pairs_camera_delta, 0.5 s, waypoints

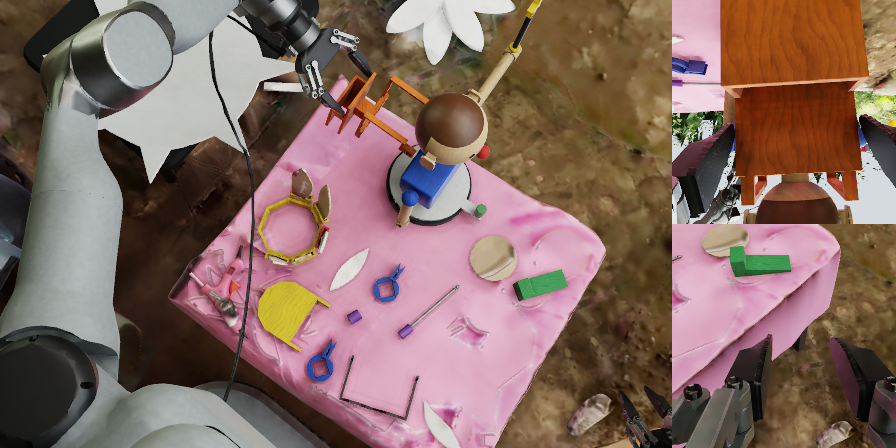R 466 265 1092, -13 -52 84, 98 -17 5, 41. L 36 -217 1175, 65 60 48, 56 -79 23, 78. Camera 1275, 0 -26 -97

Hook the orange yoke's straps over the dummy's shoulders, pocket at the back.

R: position x=+0 y=+0 z=+0 grip=-1 | L: position x=+12 y=+9 z=-1 rotation rx=-0.8 ry=+1.4 rz=+0.1 grip=-41
